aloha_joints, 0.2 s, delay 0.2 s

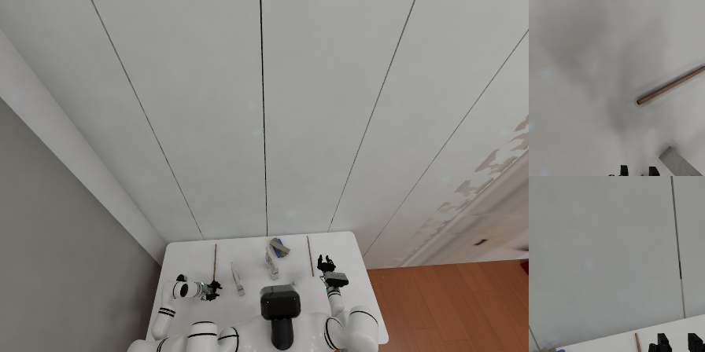R joints -41 126 -112 -102 -51 -3 64, 360 -273 150, 94 -7 -33, -13 -98 -18, 27. L joints 1 -82 99 103 -66 -72 -79, 263 277 90, 16 -35 -92, 86 -40 30, 27. Camera -101 45 1355, 66 -3 -75, -8 -100 -2
[0.010, -1.432, 1.734, 1.804, -1.150, -1.257, -1.386, 0.43, -0.714, 2.207, -1.946, -1.787, -0.891, -0.044, 1.118, 0.43]

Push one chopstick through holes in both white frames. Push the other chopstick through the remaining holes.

[0.008, -1.401, 1.837, 1.882, -0.994, -1.177, -1.256, 0.42, -0.633, 2.062, -2.195, -1.965, -0.735, 0.464, 1.023, 0.42]
